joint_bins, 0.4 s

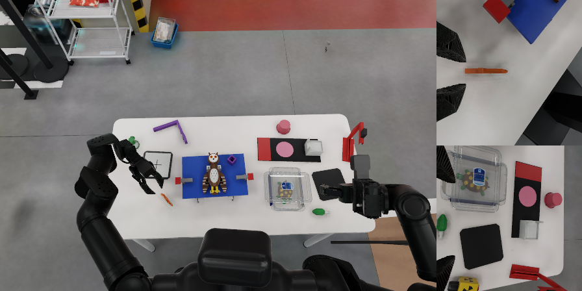R joints 32 -67 -54 -126 -143 72 -67, 344 -400 264, 48 0 -87, 0 -100 0, 95. L joints 94 142 51 -40 35 -58 -72, 416 287 59, -37 -34 -87, -68 74 0, 33. Camera 1 41 1280, 45 -2 -89, -3 -100 1

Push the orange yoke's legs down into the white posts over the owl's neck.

128 128 128 128 128 128 128 255 130 128 128 128 126 128 131 84
